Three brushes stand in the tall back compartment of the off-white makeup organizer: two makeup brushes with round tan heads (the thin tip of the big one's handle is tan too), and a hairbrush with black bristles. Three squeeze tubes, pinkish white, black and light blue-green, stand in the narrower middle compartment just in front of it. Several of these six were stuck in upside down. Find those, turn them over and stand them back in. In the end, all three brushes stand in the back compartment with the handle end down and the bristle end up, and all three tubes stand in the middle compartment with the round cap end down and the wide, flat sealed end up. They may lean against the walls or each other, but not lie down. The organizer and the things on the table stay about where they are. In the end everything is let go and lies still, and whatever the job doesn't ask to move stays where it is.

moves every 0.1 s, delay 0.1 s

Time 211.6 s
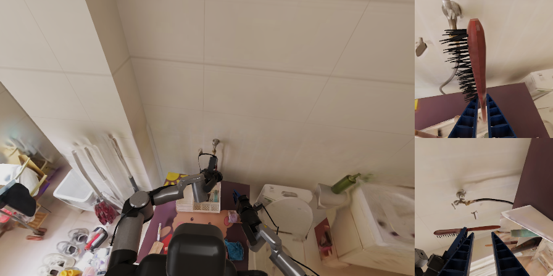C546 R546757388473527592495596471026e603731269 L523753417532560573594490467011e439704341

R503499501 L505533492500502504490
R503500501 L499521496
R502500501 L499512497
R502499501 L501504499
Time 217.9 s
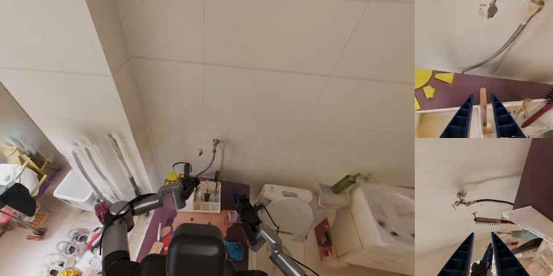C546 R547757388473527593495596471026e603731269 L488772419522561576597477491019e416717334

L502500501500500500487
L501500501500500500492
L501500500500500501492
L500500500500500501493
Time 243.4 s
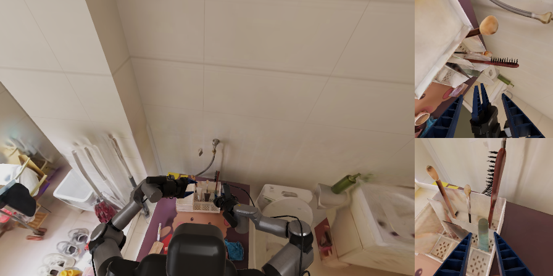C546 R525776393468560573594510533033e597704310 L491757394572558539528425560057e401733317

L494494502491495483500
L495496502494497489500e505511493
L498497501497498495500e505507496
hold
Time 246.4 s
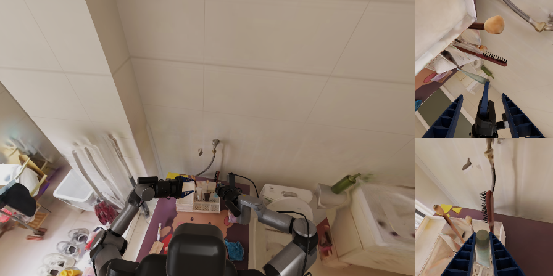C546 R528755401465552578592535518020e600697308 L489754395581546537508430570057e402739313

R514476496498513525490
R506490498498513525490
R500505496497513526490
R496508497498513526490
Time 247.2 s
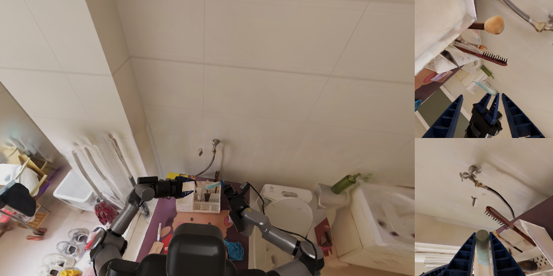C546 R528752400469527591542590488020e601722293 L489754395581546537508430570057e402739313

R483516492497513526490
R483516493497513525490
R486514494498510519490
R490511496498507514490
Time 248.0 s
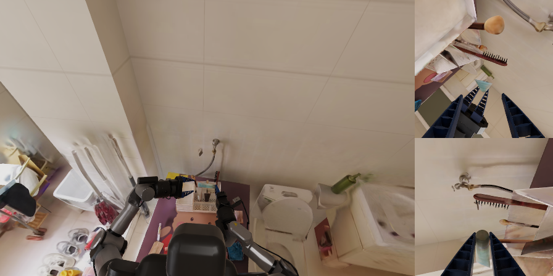C546 R520758397479518596501598482020e585746285 L489754395581546537508430570057e402739313

hold
L504503503506500499492
L508506505512499499492
L514510506514499498495
L518511507515499498500
L517511508508499499500
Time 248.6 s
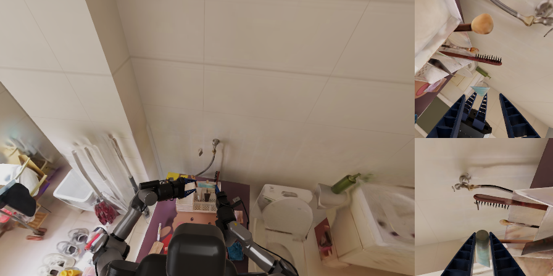C546 R520758397479518596501598482020e585746285 L494756397581537545506418556049e405744310

L514509507
L508503506500500500470
L504500503500500500470
L501500501500500500482
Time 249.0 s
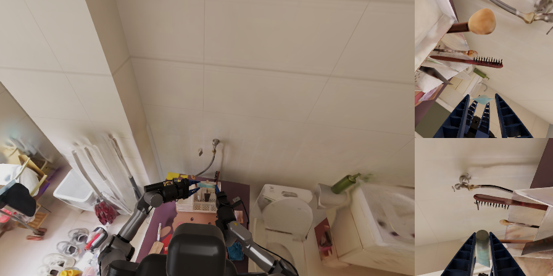C546 R520758397479518596501598482020e585746285 L498759399581534547505416553035e409746310

L501500500500500500488
L501500500500500500488
L501500500500500500488
R500500499500500500518
R500500499500500500518
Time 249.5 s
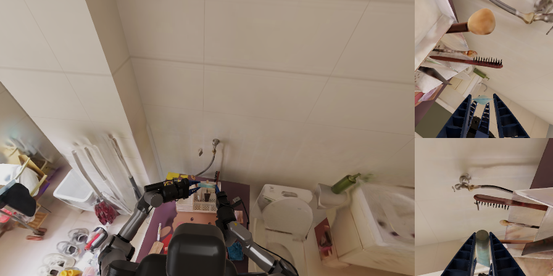C546 R521758397479518596501598482022e585746285 L498759399581534547505416553032e409746310

R500501499500500500513
hold
hold
hold
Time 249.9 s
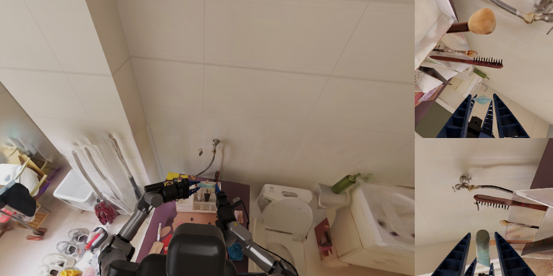C546 R521758397480518596501598482036e586746285 L498759399581534547505416553032e409746310

hold
R501499494
R503497488
R517497481 L500500501501501501490
R529496478 L500499502502502501490
R541499485 L500497505506506505490
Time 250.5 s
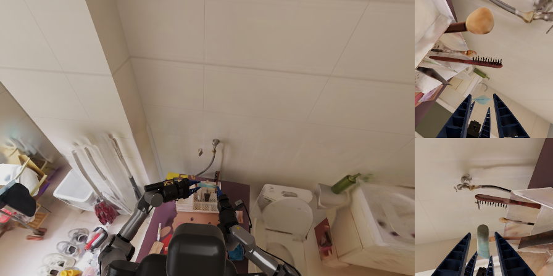C546 R524757391479517596501598482036e589745280 L499758400581534547506415552032e410746311

R547500493 L500495508511509509490
R536501498 L502490511515512512490
R521501499 L504489512517515515490
R508500500 L506486512518516515490
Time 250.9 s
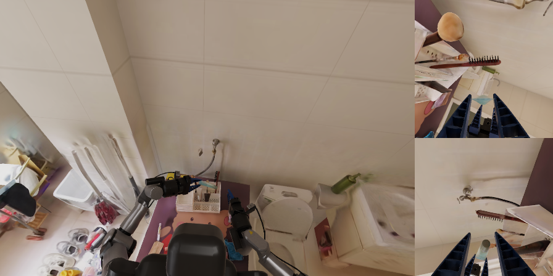C546 R539757387479517596501598482036e598738271 L500756403584538540528409529032e412740318

R504500501 L507486511519516515490
L509487508518516515490
L511486506518516515490
L513486504519516516490
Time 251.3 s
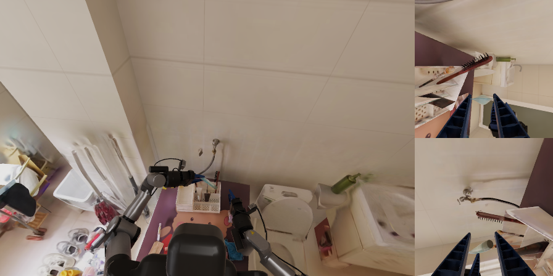C546 R539757387479518596501598482036e599737271 L503751406583545532548412498032e416731327

L514488502519516516490
L515489499518517515490
L516490497518516515490
L517491495519516516490
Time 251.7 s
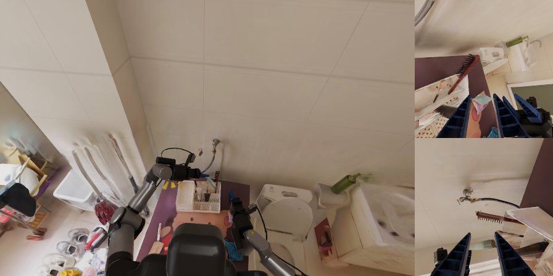C546 R540757388479518596501598482036e599737271 L509747406580554527560430462032e421723334

L517492493519517516490
L517494491519517515490
L517496489519517515490
L517504486518517516490
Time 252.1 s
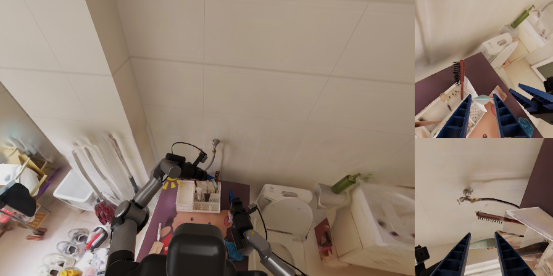C546 R540757388479518596501598482037e599737271 L516744402572564525558463427032e426716337

L517510486518516516490
L515525486517515514490e509511498
L513536486515514513490e508519495
L507542489508508508490
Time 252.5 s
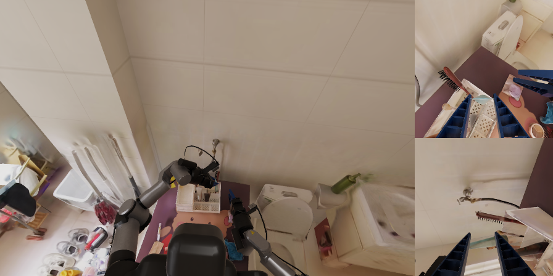C546 R540757388479518596501598482037e599737271 L522753397565571528544495410032e430717337

L504539494504504504490
L500528497
L499516498
L499506501
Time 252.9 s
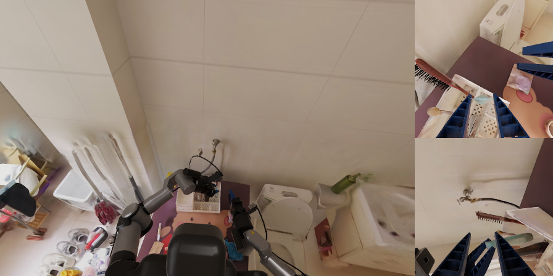C546 R540757388479518596501598482037e599737271 L524763395563572529541500409032e431723335

L499504500
L499502500
L499502500
hold
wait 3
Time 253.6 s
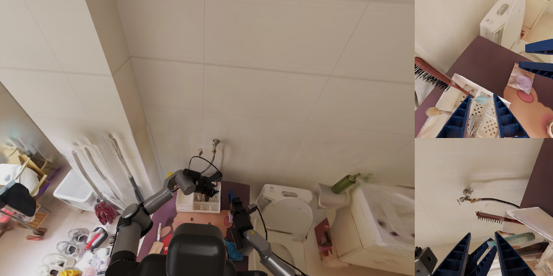C546 R540757388479518596501598482037e599737271 L523764395563572529541500409032e431723335

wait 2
L499507500
L498514500
L498523499
L498527499501500500490
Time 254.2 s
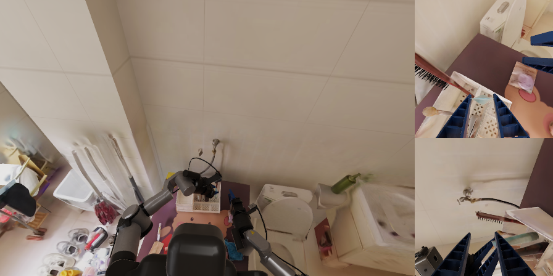C546 R540757388479518596501598482037e599737271 L523768396563572529541501409032e431725334

L499526498
L499523498
L500517499
L500514499501500501490
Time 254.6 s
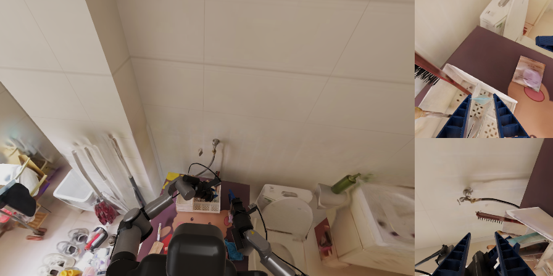C546 R540757388479518596501598482037e599737271 L523779395563572529541501409032e431729332

L500507500
L501503499
L501500500500500499516
L500500500500500499516
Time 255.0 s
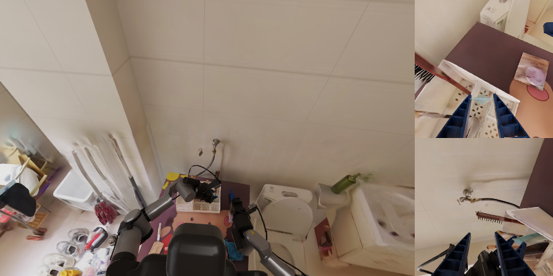C546 R540757388479518596501598482037e599737271 L523781395563572530541503409035e431731331

L499500500499499500512
hold
hold
hold
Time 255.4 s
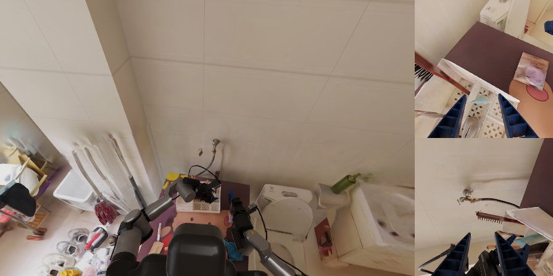C546 R540757388479518596501598482037e599737271 L523781395563572530541502409047e431731331

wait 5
L498498499
L496495498
L486486494501500500523
L477479490500500500523
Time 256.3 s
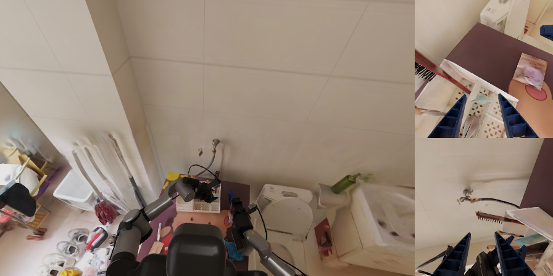C546 R540757388479518596501598482037e599737271 L520778394563572530541502409057e427730331

L463471490500500500513
L455467489
L455470492
L460474492
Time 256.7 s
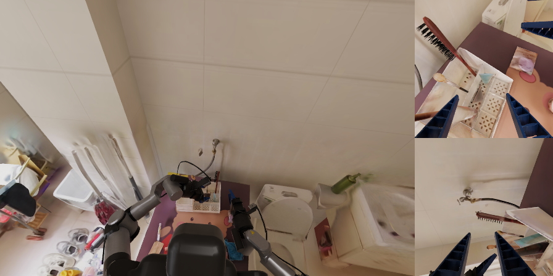C546 R540757388479518596501598482037e599737271 L504765391563572530541502409069e414727329

L474484495
L487493498
L496499497
L498500499
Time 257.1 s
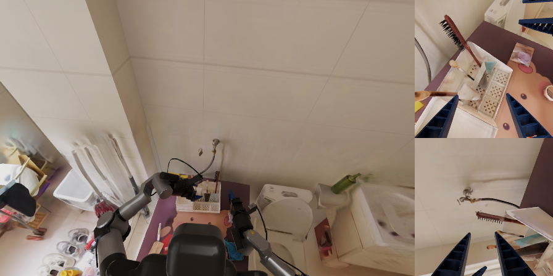C546 R540757388479518596501598482037e599737271 L497761390563572530542502409069e407724327

hold
hold
hold
hold
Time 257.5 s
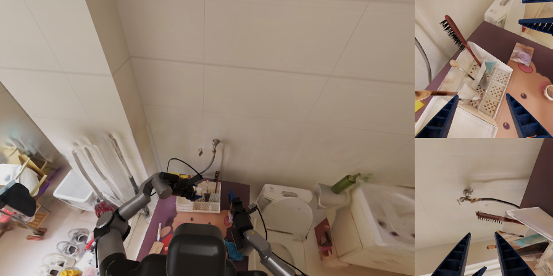C546 R540757388479518596501598482037e599737271 L497760390563572530542502409069e407724327

hold
hold
hold
hold
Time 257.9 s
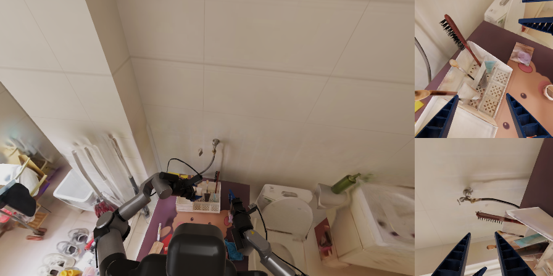C546 R540757388479518596501598482037e599737271 L497761389563572530541502409069e406724327

hold
hold
hold
hold
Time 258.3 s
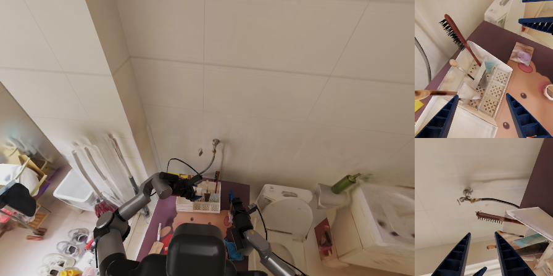C546 R540757388479518596501598482037e599737271 L497761389563572530541502409069e406724327

done
